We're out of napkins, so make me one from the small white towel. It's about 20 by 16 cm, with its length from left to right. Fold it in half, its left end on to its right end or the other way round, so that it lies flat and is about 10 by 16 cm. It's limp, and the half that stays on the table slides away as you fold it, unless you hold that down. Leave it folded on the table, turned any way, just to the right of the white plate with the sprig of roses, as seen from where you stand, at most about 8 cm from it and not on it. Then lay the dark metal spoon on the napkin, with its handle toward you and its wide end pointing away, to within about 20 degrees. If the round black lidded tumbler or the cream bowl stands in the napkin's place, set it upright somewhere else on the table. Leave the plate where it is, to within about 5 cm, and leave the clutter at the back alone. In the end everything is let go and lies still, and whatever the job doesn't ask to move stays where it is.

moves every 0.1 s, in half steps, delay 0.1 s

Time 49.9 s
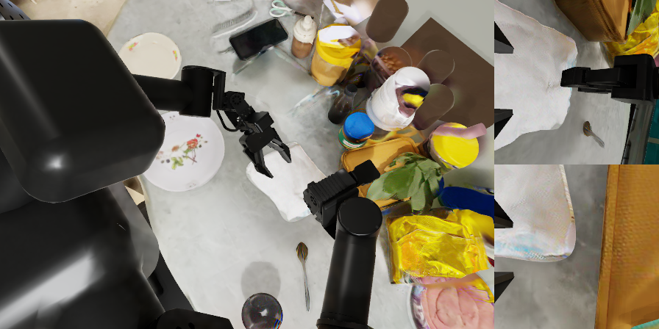C573 R541740295500600500550500413046e526654220 L519739319559546433425500434057e413672345

hold
hold
R499504502500500500482 L499502502
R498506503500500500482 L499504502
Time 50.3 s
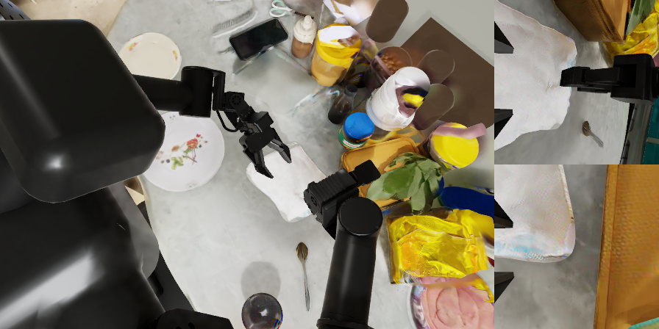C573 R541740295500600500550500413043e526654220 L519739319559546433425500434057e413672345

R496504502500500500461 L500504500
R497500500500500500470
R497500500500500500484
R494500505502500501492
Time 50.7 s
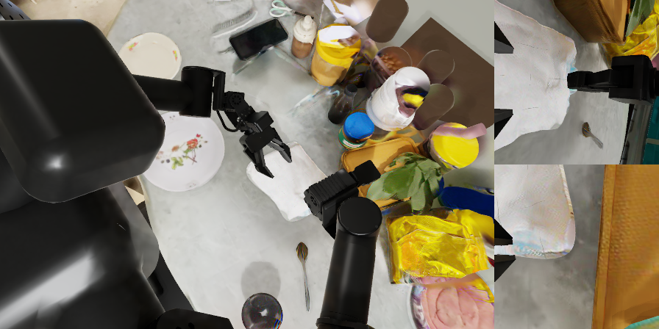C573 R542740295501600500550499413009e526655220 L520739319559545433425500434057e414672345

R492500504502500501492
R493500503502500501492
R495500504
R496500502
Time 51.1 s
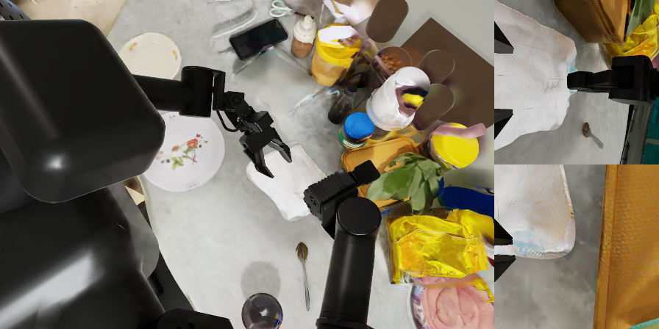C573 R541740295501600500549499413009e526655220 L520739319559546434425500433057e414672345

R496500502
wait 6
R494474498502498497492 L493502493
R487450493505498494492 L488504489
R475446484504498491492 L475504477
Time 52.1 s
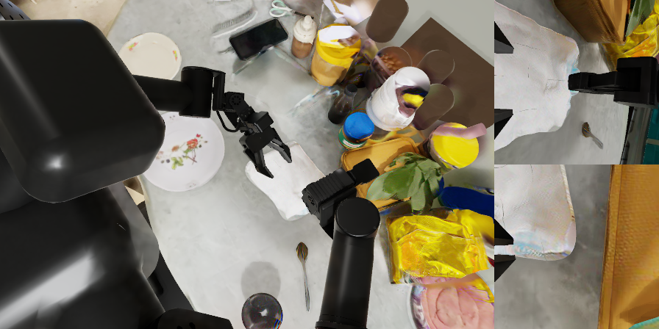C573 R540737296502600502550501414009e526655218 L519739318559545434425500433057e413672345

R467450474503498490492 L466504468
R475470480502498494492 L472506477
R474476478501498496492 L469506475
R463468473500500493492e501484461 L462504467502502501500
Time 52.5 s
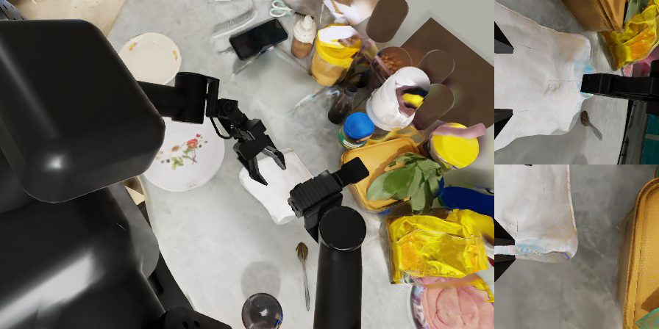C573 R533728293506600506552502415009e524654209 L515738313560545434425500433057e408673344

R471478479e507482470 L467506471
R468484477502496497492 L465506470
R459476475507496497492 L460504463
R468484479 L465506470
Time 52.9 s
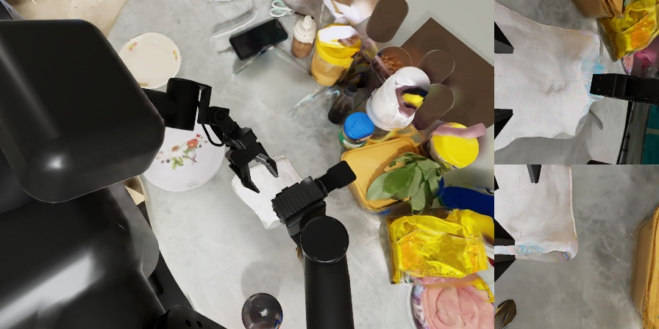C573 R524722290508599509553504416009e524651202 L510738307559546434425501434057e402673343

R467486481506496499492 L463506469499504502500
R455480480510494500492 L458504462
R465488480504496501492e503480472 L463506469
R466492483504496501492e503482475 L463506469
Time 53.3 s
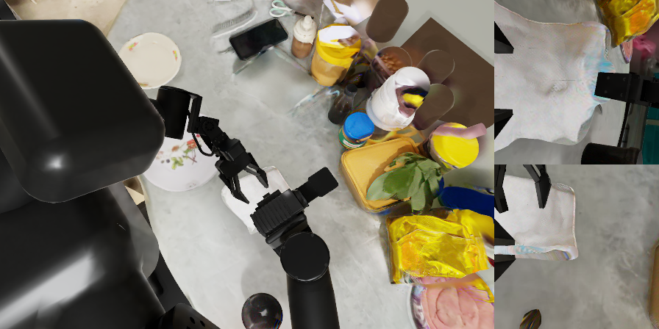C573 R514718288506599516556510418009e522650196 L503738301558545433424501435057e396673341

R451488486510492503492 L457504464
R461494486506494502492 L463506469
R459498488505494504492 L465506470
R447496494511492505492 L460504466
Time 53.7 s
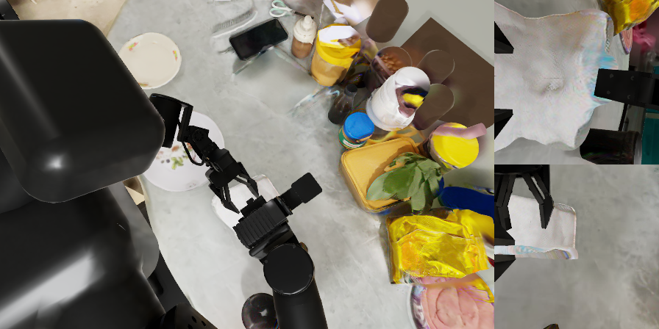C573 R505716286502597523560517422009e521648192 L498738295558545433424501435057e391672339

R461500492505494504492 L467506471
R463508503505492506492 L472506477500504503500
R456512520510490510492 L474506481
R459514515509490509492 L474506481
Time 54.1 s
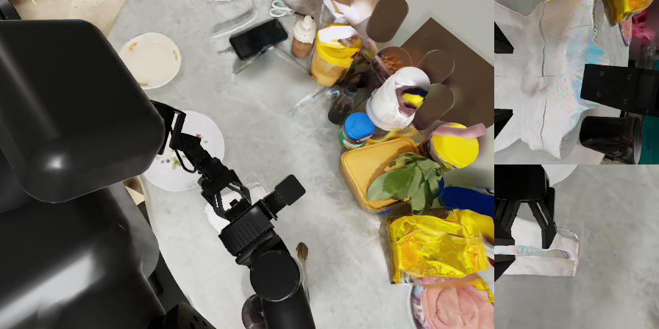C573 R495715288495595530563527427009e519649190 L493738289558545432423501436057e387672338

R475518517505492506492 L483506490
R486522519503494507492 L490508497
R491520519504496505492 L492508501
R495516516504496505492 L492506501
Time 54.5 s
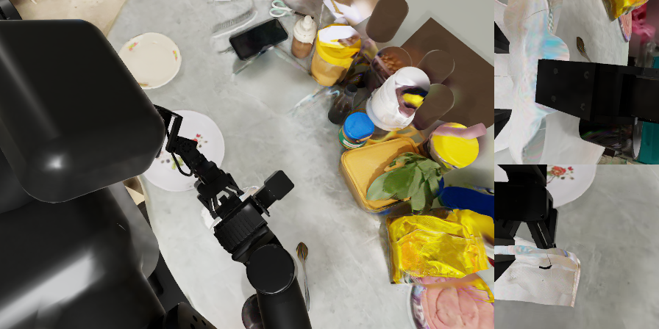C573 R488718292486593534565534433009e518652193 L491738288557545432423501436057e386671337

R498514513 L493506500
R499510512502498501492 L493506500
R499510509502498501492 L493506500
R500510507502498501492 L493506500
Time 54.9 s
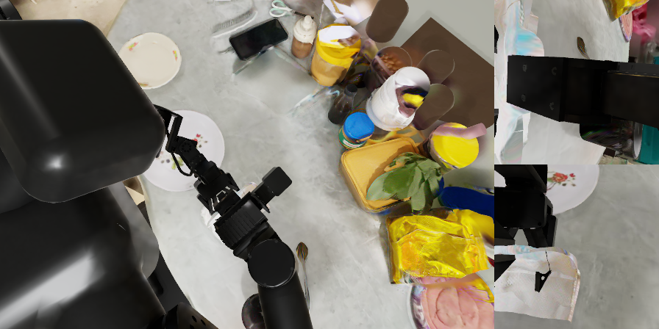C573 R486720295482592536566538435009e518653195 L491738288557545432423501436057e386671337

R500510507502498501492 L493506500
R500510507502498501492 L493506500
R501508506 L493506500
R503504502 L493506500
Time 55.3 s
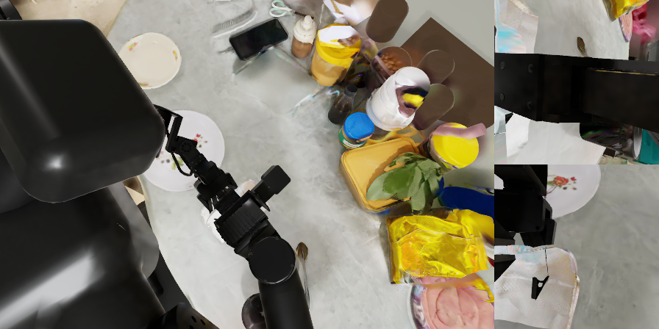C573 R485722296480591537566540437009e518654196 L491738288557545432423501436057e386671338

R504502501 L493506500
R504502501 L493506500
R506502499 L493506500
R506502499 L493506500
R506502499 L493506500
R506502499 L493506500
R504502501 L493506500
L493506500
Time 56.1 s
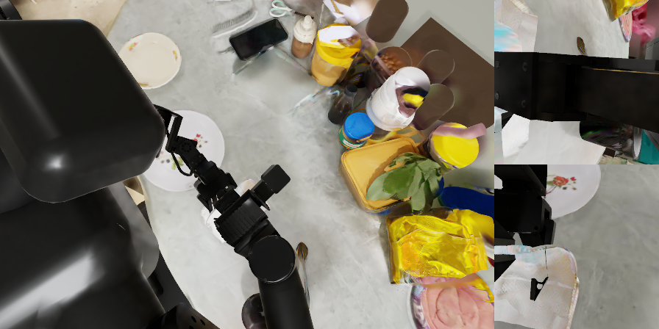C573 R485722297480591537566540437009e518654196 L491738288557545432423501436057e386671338

L493506500
L493506500
L493506500
R500500500500500500537 L493506500
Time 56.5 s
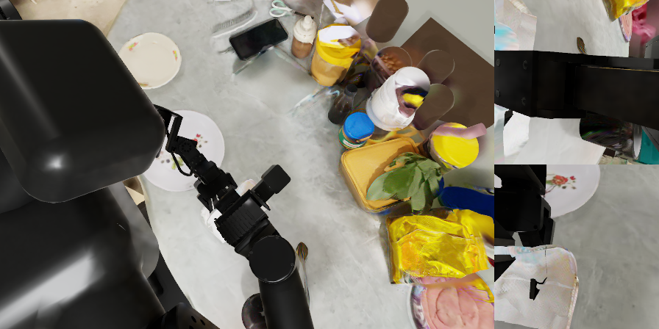C573 R485722297480591537566540437009e518654196 L491738288557545432423501436057e386671338

R500500500500500500537 L493506500
R498500499499500502528 L493506500
R498500499499500502509 L496504499
L497504500
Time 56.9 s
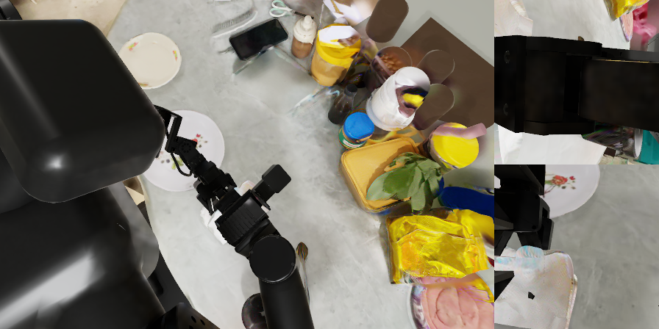C573 R485722297480591537566540437044e518654197 L491739288557546432423501436057e385671337

L497504500
L497502500
hold
R507506490 L493490507
R513512482 L487478515
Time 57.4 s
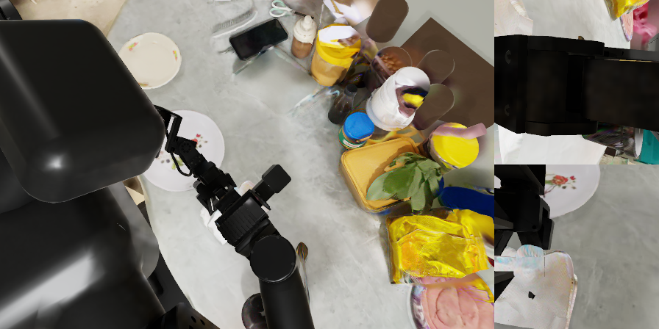C573 R485722297480591537566540437045e518654196 L490739288557546432423500436057e385671338

R512516484 L476474537505498504500
R503516492 L470472552510498507500
R500516497 L463474557513500509500
R497512498 L477478538508500506500
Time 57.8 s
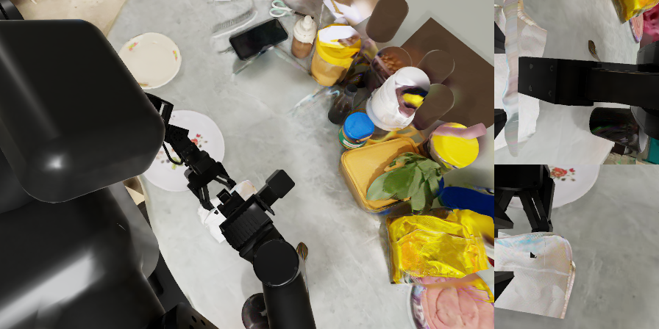C573 R488725295480591537566540436045e518653195 L484735296554553435423499436057e378667343

R490516503 L479476536510500507500
R486524509 L472472546515500511500
R483530513 L466468557517502510500
R489520509 L479474536511502505500
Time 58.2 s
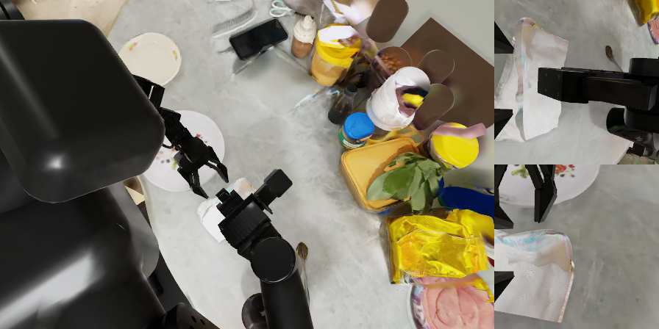C573 R487729296480591537566540437045e517655197 L477732305549563440423499436057e373661349

R480510520 L483478540513500507500
R469508537 L477478552515500511500
R462506546 L476474564516500512500
R475504531 L487480542511500508500
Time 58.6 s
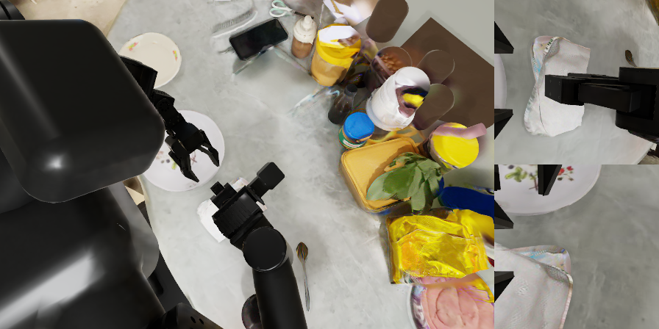C573 R482731302480591536566540436045e515659201 L471729316543573447423499436057e369655355

R498476499 L490480525494500491500
R519452474 L485480521480502480500
R520460480 L480496525487500488500
R533488472497488493488e515482483 L482496521487498488500e482488494
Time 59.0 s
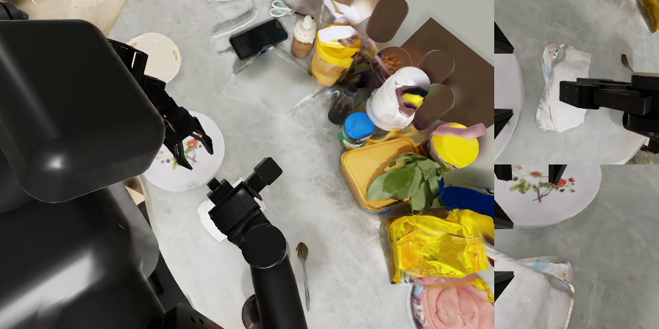C573 R482726301480591536566540436045e516658202 L468726321546568443423499436057e365650359

R545502456491476491488e526476492 L484486518479498482500e483492490
R547502465493482493492 L485494521484498488500
R551502468494482491500 L486494519485498487500
R553502457493476490500 L486486519481500481500
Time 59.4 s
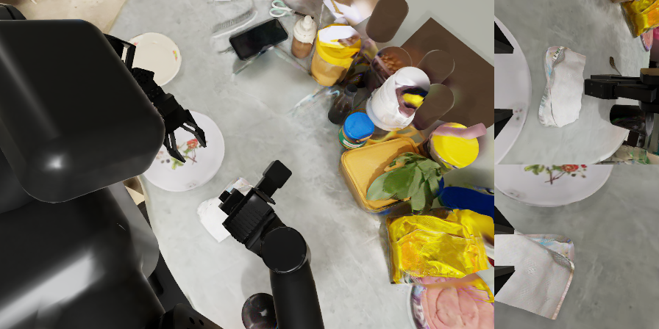C573 R489725294479593529576534445034e520654200 L464724325553556436423499436057e362648358

R550502462493480490500 L486492519485498487500
R549502464491480491500 L496494512493498493500
R550504455491476491500 L503494502
R551502460493482490500 L507494500
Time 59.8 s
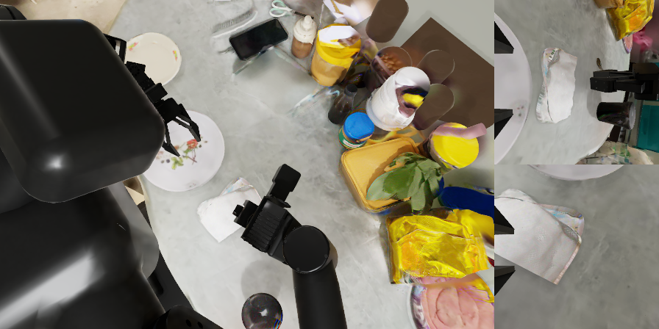C573 R498726286481596521586526457033e525649200 L461724328556547432423499436057e362649357

R551502460493482490500 L507492500
R553504454491476491500 L508492499
R552502459491480491500 L507492500
R551502460493480490500 L504496501
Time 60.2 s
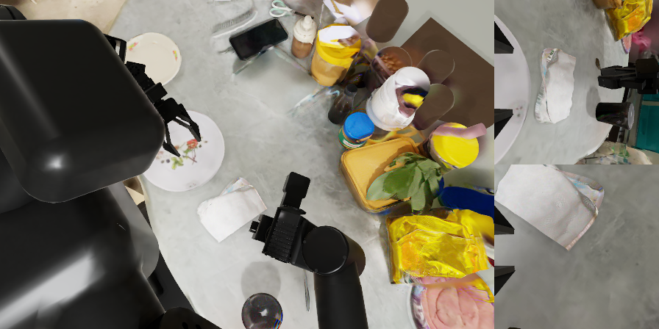C573 R509726277485598513594519470033e529644199 L461723327557546432423499436057e362649357

R553504454492478487500
R548502458493480490500
R545502458494480491500
R549504456495478489500
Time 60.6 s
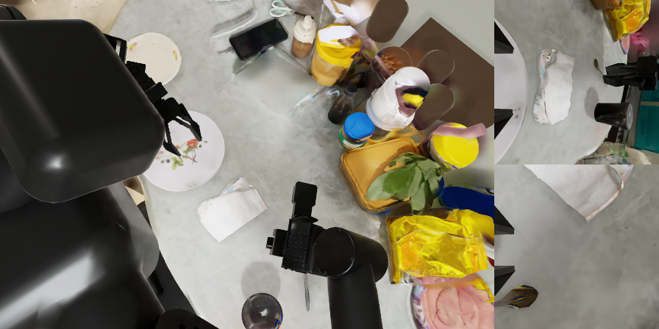C573 R519727268491599506598510484033e532639198 L462723328557546432423500436057e362649357

R542504459494480491500
R522500476496488495500
R517504480498490496500
R519508477498490496500e512472494
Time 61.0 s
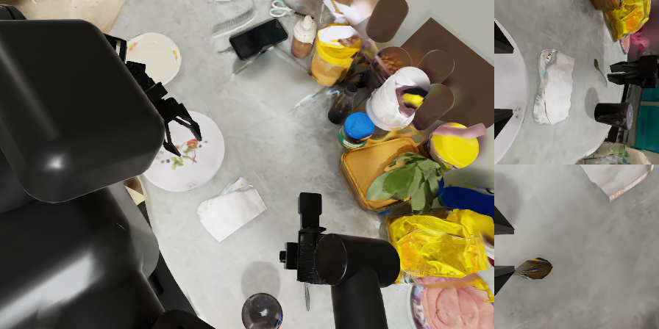C573 R526728262496600503600504496033e533636196 L462723328557546432423500436057e362649357

R516506477498490496500e514470495
R519504481498490496500
R513504485500494497500
R509504487500496497500
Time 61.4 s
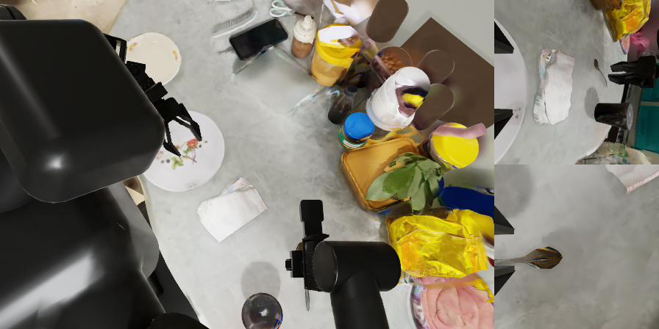C573 R530729258498600501600502502033e535632195 L462723328557546432423500436057e362649357

R508502489498496499500
R506502492498494499500
R507502490
R505504489498496499500
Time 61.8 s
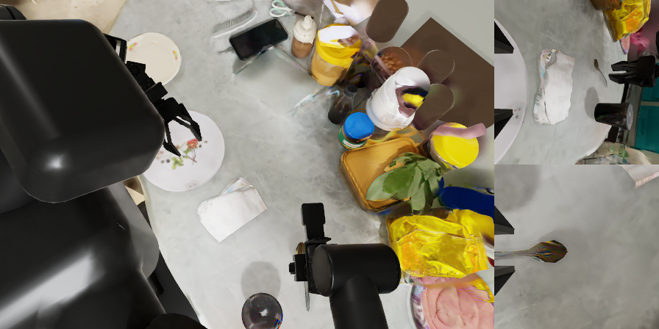C573 R532730256500600501600500506033e535630195 L462723328557546432423500436057e362649357

R506502492e507486500
Re508486503
R502500497
hold
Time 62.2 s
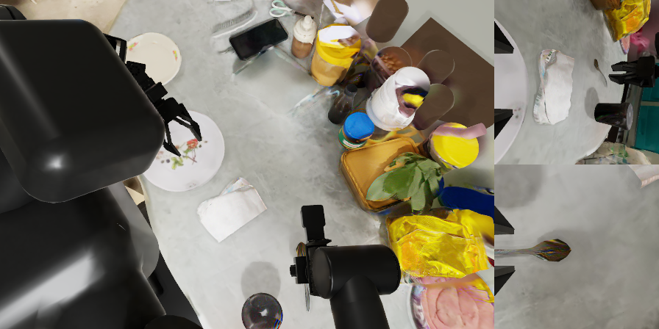C573 R533730256500600500600500507033e536629195 L462723328557546432423500436057e362649357

hold
hold
R501520496500498500500
R502536494500496500500
R496538492
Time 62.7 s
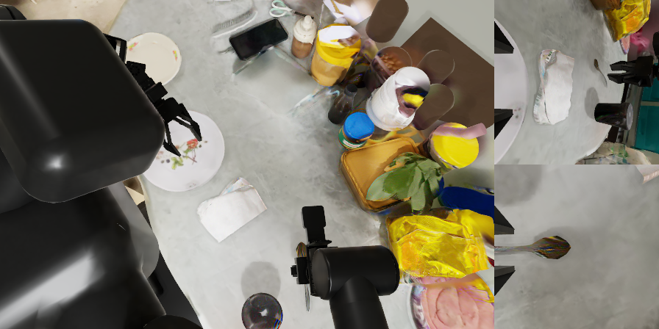C573 R534732256501600501600499508033e536629195 L462723328557546432423500436057e362649357

R495530494499496502500
R496524495
R498520496
R497518498
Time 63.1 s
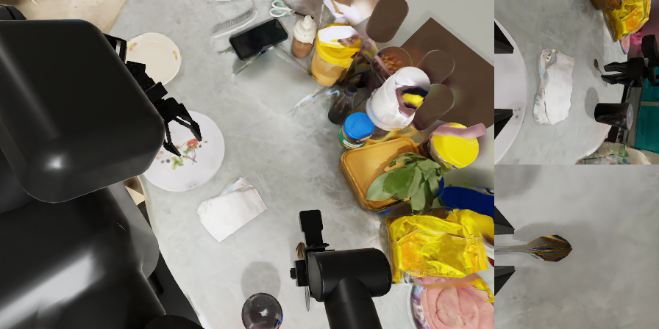C573 R534738254500600500600500510033e536631196 L462723328557546432423500436057e362649357

R497514498
R496512499
R496512499
R496514499
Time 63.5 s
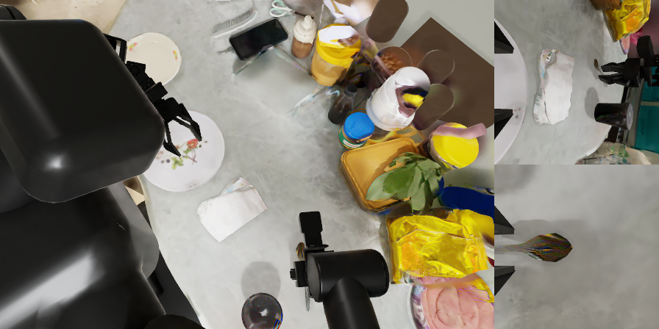C573 R534741254500600500600500510033e535632196 L462723328557546432423500436057e362649357

R496510499
R496504499500498500467
R497502500500498500467
R494500501500498500480
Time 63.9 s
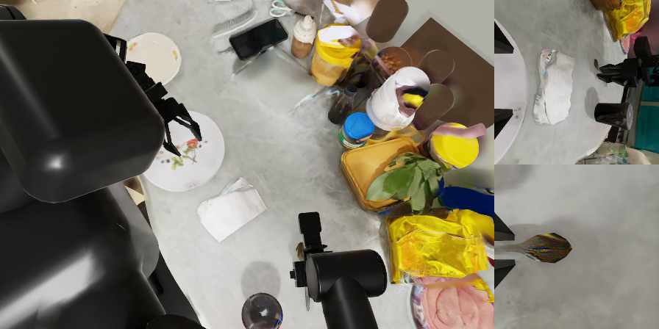C573 R534742254501600500599499510015e535632197 L462723328557546432423500436057e362649357

R497500500500500500491
R497500500500500500491
R497500500500500500491
hold
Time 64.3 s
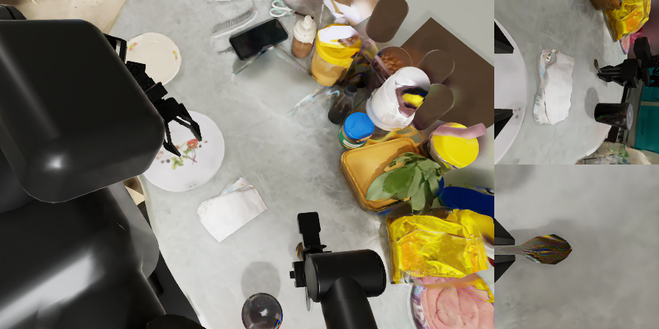C573 R533742254501600500599499510010e535633197 L462723328557546432423500436056e362649357

hold
R486472512500514503491
R472444524500528503491
R469448539504534501491
R463466540503536502491
R455478542502538504491
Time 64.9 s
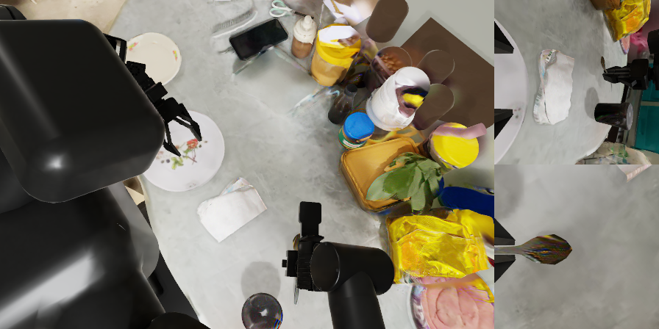C573 R527733259499600501599501490010e534634196 L462723328557546432423500436056e362649357

R455482544500538503491
R448488544500536503491
R447492546502534504491
R462496529502522504491
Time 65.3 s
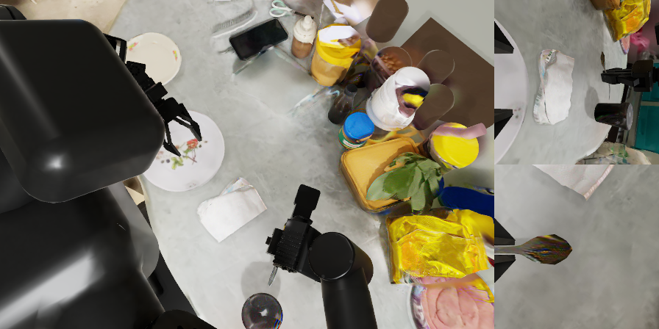C573 R517729269498600502593503463010e532639199 L462723328557546432423500436056e362649357

R462498529500520503491
R453498540499528502491
R451498536500522503491
R451502536500522503491
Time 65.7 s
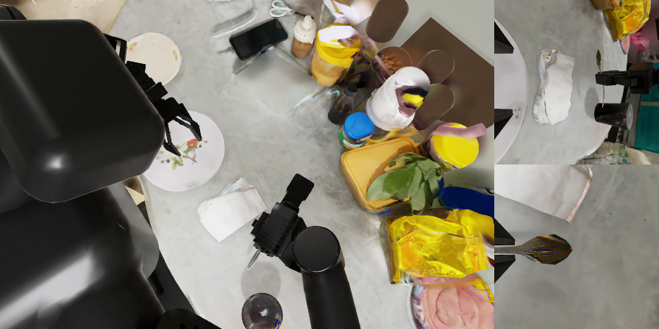C573 R509729276497600503585504447010e529645201 L462723328557546432423500436056e362649357

R448504541499528502491
R449504537500522503491
R449508537499522502491
R452510539497526498491
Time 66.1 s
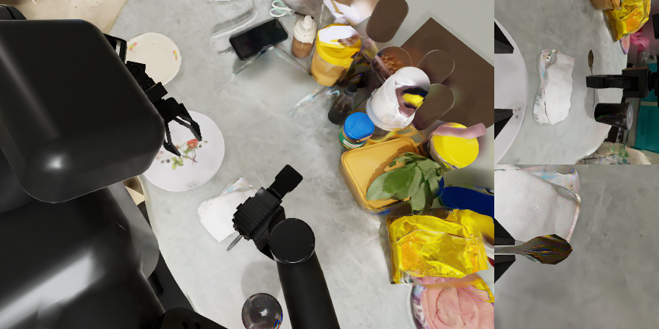C573 R500729284497600503574504432010e525652205 L462723328557546432423500436056e362649357

R453510535498522499491
R462518525498518499491
R471522519498514499491
R475522514497512500491
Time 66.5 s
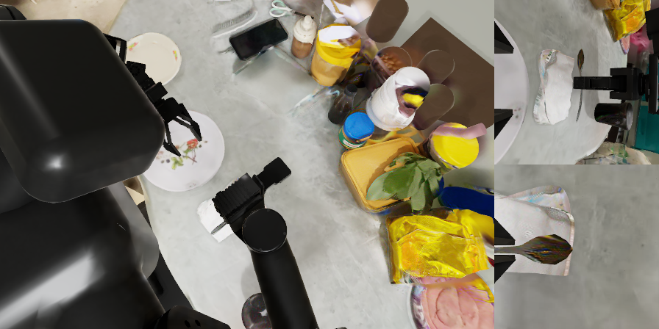C573 R492732291499600502562502422010e519659210 L462723328557546432423500436056e362649357

R482518511497510500491e499506522
R486514509498508499491e505500521
R493510510498506496491
R494508508
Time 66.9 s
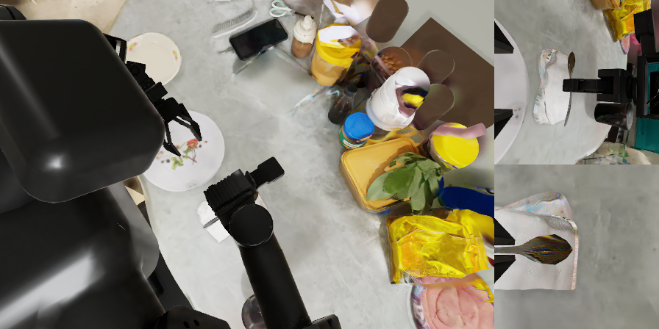C573 R488735293500600501556501417010e517661213 L462723328557546432423500436056e362649357

R495506504500502500491
R498510499
R500512500e515492511
R501514498e518490513
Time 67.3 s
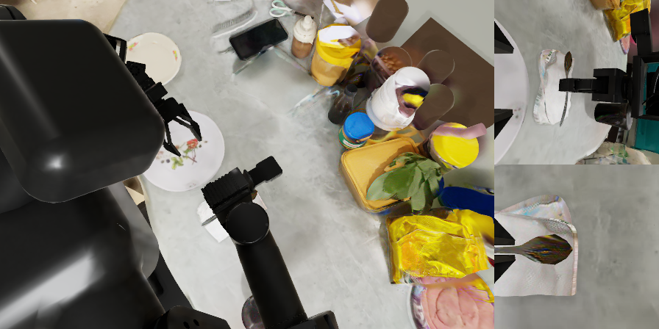C573 R487737294500600501555501416010e517662215 L462723328557546432423500436056e362649357

R506508499
R504504498498502499521
R503502500498502499521
R503502500498500499516
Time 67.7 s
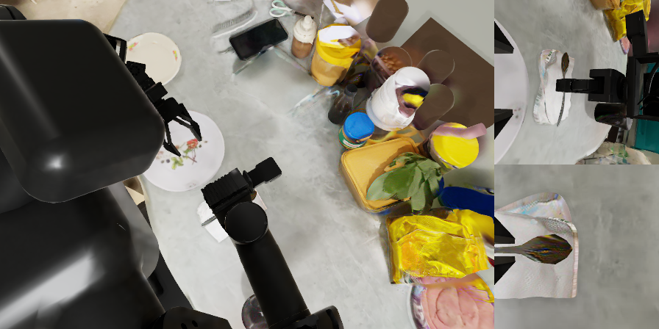C573 R487738294500600500555500416020e518661216 L462723328557546432423500436056e362649357

hold
hold
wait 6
R505466494
R509434484
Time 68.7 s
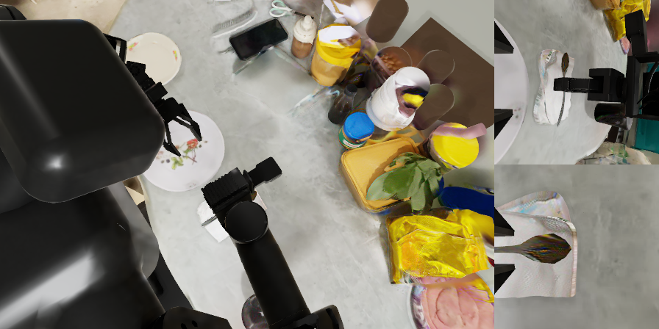C573 R488737293500600499555499416030e519660216 L462723328557546432423500436056e362649357

R521424481
R527428473
R531428468e540450462
R531428468e543444465
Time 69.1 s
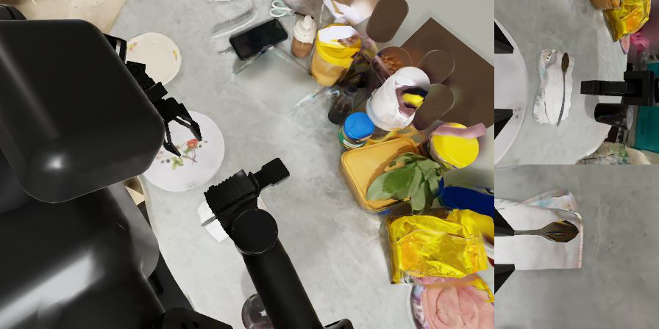C573 R491721287499600499555500416030e524654209 L462723328557546432423500436056e362649357

R521458481
R509486494
hold
hold
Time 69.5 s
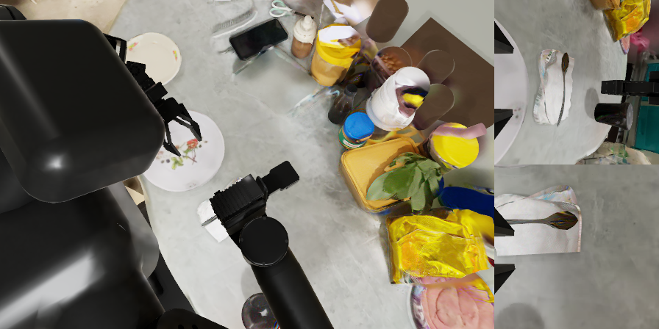C573 R494716285500600500555500416030e528649206 L462723328557546432423500436056e362649357

hold
hold
hold
hold
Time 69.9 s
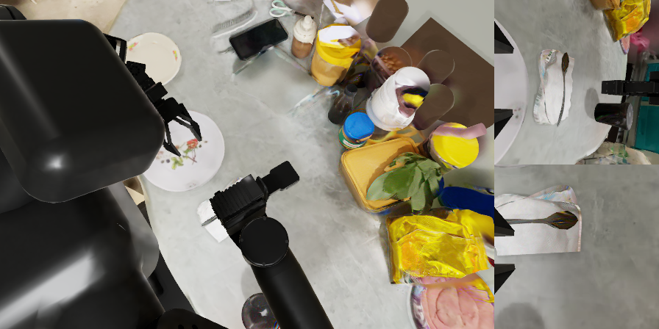C573 R494716285500600500555500416030e528649206 L462723328557546432423500436056e362649357

hold
hold
hold
hold
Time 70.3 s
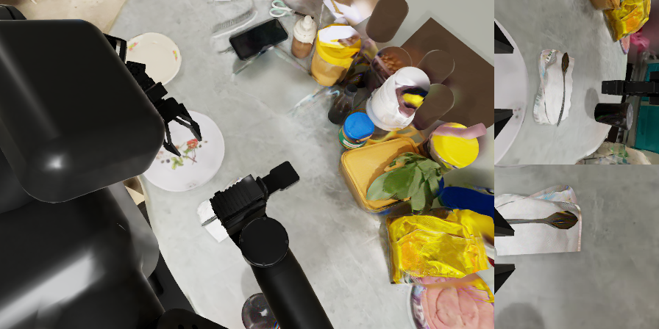C573 R494716285500600500555500416030e528649206 L462723328557546432423500436056e362649357

hold
hold
hold
hold
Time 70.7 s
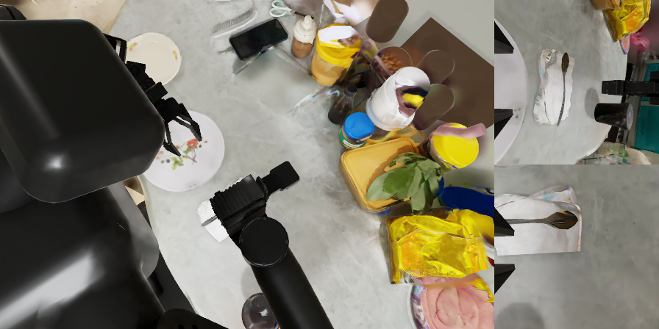C573 R494716285500600500555500416030e528649206 L462723328557546432423500436056e362649357

done
